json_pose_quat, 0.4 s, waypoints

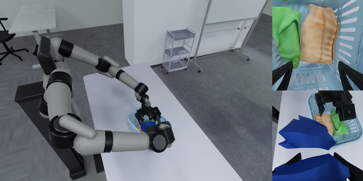R 382 -368 321, -3 59 -81, 100 5 -1, 55. L 425 -189 147, -9 -25 -97, -95 -28 16, 79. Camera 151 -717 974, 27 68 -68, 93 -36 1
{"right": {"position": [0.382, -0.368, 0.321], "rotation": [0.227, -0.657, -0.687, -0.211], "gripper": 0.055}, "left": {"position": [0.425, -0.189, 0.147], "rotation": [0.126, 0.800, -0.586, 0.038], "gripper": 0.079}}

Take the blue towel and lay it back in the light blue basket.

{"right": {"gripper": 0.014}, "left": {"position": [0.409, -0.195, 0.053], "rotation": [0.123, 0.794, -0.594, 0.041]}}
